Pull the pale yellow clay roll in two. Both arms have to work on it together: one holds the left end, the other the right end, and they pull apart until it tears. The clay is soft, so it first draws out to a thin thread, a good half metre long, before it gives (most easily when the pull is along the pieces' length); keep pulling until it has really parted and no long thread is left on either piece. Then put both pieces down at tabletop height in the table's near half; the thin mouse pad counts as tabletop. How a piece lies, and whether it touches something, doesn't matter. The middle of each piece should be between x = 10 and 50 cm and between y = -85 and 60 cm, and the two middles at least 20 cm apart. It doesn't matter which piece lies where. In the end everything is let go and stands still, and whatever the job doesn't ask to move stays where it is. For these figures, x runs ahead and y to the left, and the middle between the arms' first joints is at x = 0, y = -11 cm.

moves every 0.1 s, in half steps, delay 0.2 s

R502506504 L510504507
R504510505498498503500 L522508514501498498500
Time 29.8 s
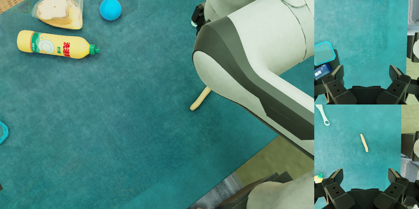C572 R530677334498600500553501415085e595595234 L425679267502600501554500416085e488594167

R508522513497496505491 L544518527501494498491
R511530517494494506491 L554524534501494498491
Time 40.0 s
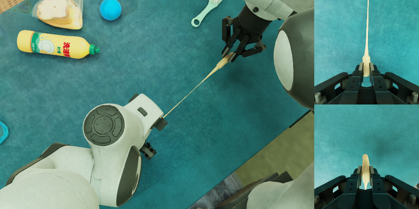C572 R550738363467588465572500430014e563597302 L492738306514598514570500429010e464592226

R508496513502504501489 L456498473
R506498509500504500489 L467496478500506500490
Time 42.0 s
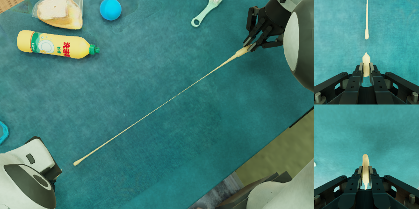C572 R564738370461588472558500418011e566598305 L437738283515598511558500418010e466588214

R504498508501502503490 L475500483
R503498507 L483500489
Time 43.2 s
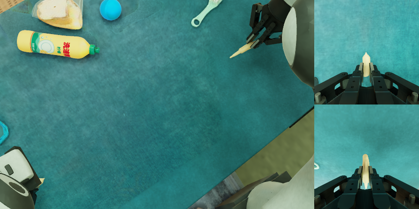C572 R566738372461588473557500418011e566599307 L427738278515598511557501418010e464588213

hold
R499522502 L502522501
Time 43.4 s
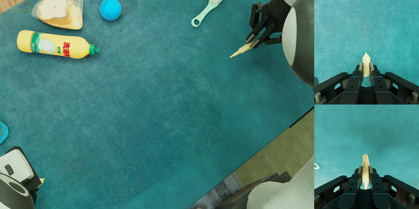C572 R566738372460588473557500418011e566599307 L428738278515598511556500417010e464588213

R499540502 L500540500
R502544501 L500542500
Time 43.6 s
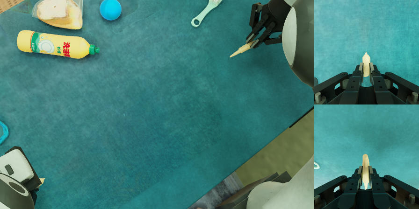C572 R566738372460588473557501418011e566600308 L428739278516598511556500417010e460589214

R501532503 L497532498
R499520504 L498520499
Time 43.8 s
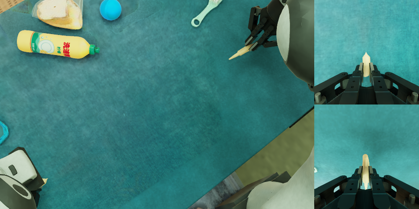C572 R566744372460588472557500418011e565602310 L428744278516598511556500417010e454590215

R501522503 L502522501
R499522502 L498522499
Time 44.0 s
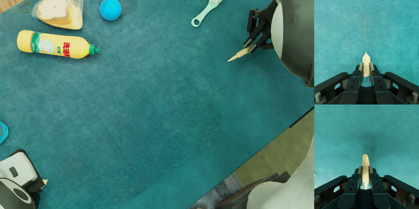C572 R566746372460588473557501418011e564603312 L428746278516598511556500417010e450591216

R498516503 L498516499
R501510503 L500510500
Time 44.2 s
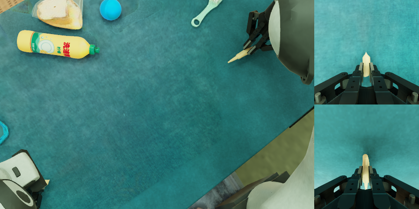C572 R566748372460588473557500418011e564604314 L428748278516598511556500417010e447593217

R502512501 L500510500
R502514501 L500514500
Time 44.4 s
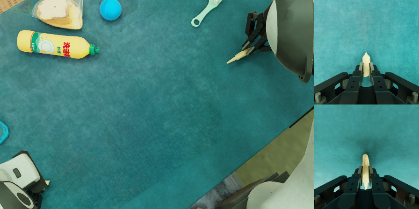C572 R566749372460588473557500418011e564605314 L428749278516598511556500417010e445593218

R499514502 L500516500
R499510502 L499508502
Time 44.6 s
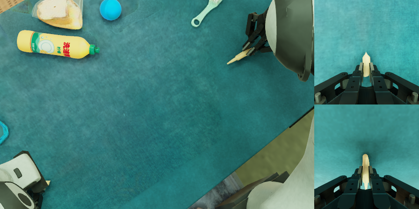C572 R566750372460587473557500418011e564605315 L428750277516598511556500417010e443594218

R499510502
R501508503
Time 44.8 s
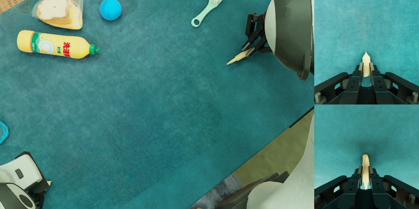C572 R566750372460587473557501418011e564606315 L428752278516598511556500417010e442595219

R501508503
R501508503
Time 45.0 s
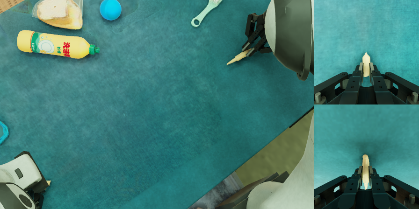C572 R566750372460587473557501418011e564606315 L428752278516598511556500417010e442595219

R501508503
R501508503
R501508503
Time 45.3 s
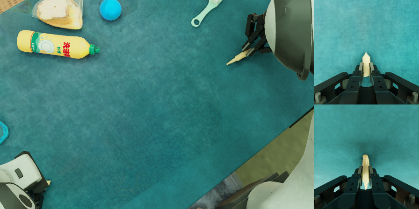C572 R566750372460587473557501418011e564606315 L428752278516598511556500417010e442595219

R501508503
R501508503
R501508503
R501508503
R501508503
R501506503501500498533 L500500500500500500534
R501506503501500498533 L500500500500500500534
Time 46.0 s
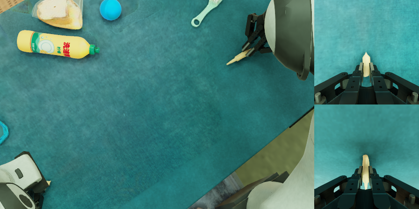C572 R566751372460587473557501418011e563606315 L428752278516598511556500417010e442595219

R502504504501500498532 L500498500500500500532
R500498500500500500524 L500496500500500500523
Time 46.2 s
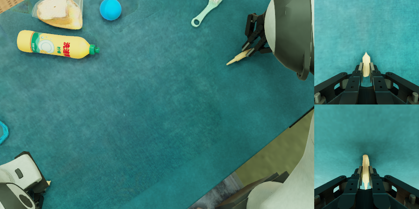C572 R566751372460588473557500418021e563606316 L428751278516598511556500417021e442595219

R507484504500500500515 L498486499500500500513
R511474505500500500507 L497476498500500500505
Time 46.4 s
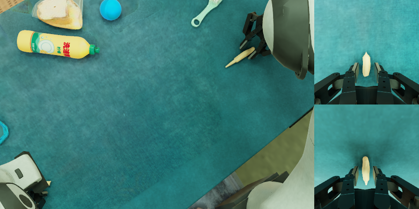C572 R566752373461588473557500418037e563606316 L427751278515598511556500417039e443594219

R521450512 L492450494
R528434516 L491432492
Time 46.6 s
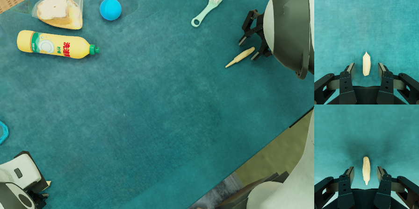C572 R567750373461588473557501418044e564605315 L427749278515598511556500417044e446593217

R534418521 L489412491
R539412521 L491406492
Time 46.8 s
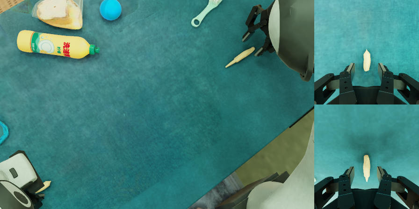C572 R569744375460588474557501418044e566603313 L425742277515598511556500417044e456590215

R524446511 L495444497
R507482500 L500484500
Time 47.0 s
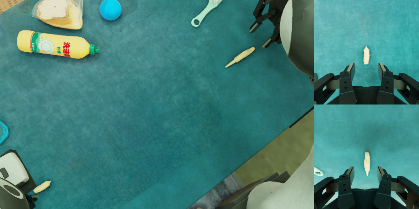C572 R573735378460588474557501418044e568601310 L424733276514598510556500417044e470588212

R496510492 L502514501
R498504499 L497506501
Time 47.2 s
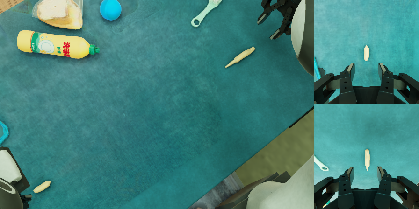C572 R575732378460588473557501418044e569600309 L425730275515598510556500417044e476588211

R502494501
R501496498
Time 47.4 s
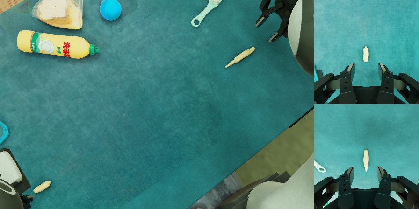C572 R574733378461588473557500418044e569600309 L424731275515598511556500417044e475588211

R499500494
hold
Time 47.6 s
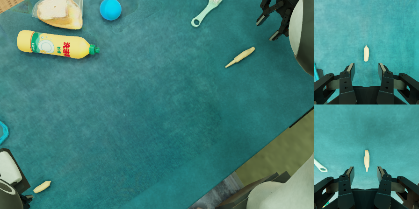C572 R574733378460588473557501418044e569600309 L424731275515598510556500417044e475588211

hold
hold
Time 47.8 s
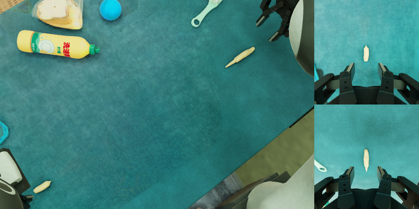C572 R574733378460588473557500418044e569600309 L424731275515598510556500417044e475588211

hold
hold
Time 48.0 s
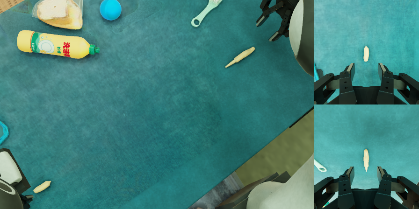C572 R574733378460588473557500418044e569600309 L424731275515598511556500417044e475588211

hold
hold
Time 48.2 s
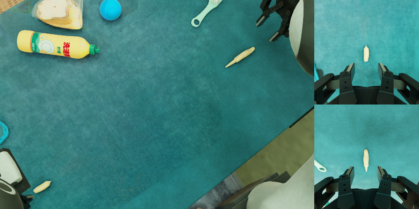C572 R574733378461588473557500418044e569600309 L424731275515598511556500417044e475588211

hold
hold
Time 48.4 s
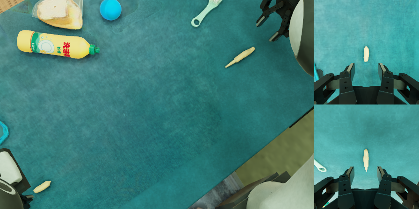C572 R574733378461588473557500418044e569600309 L424731275515598511556500417044e475588211

hold
hold
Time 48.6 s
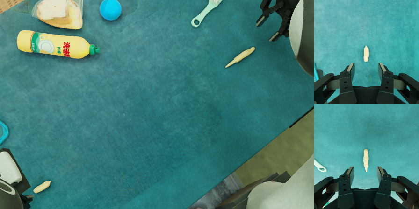C572 R574733378461588473557500418044e569600309 L424731275515598511556500417044e475588211

hold
hold
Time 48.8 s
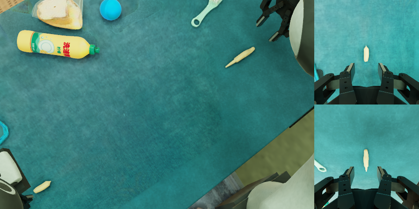C572 R574733378461588473557500418044e569600309 L424731275515598511556500417044e475588211

hold
hold
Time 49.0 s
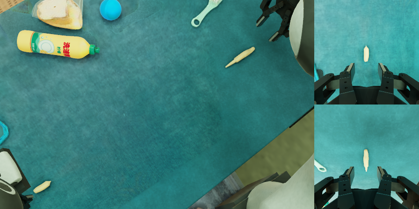C572 R574733378461588473557500418044e569600309 L424731275515598511556500417044e475588211

done
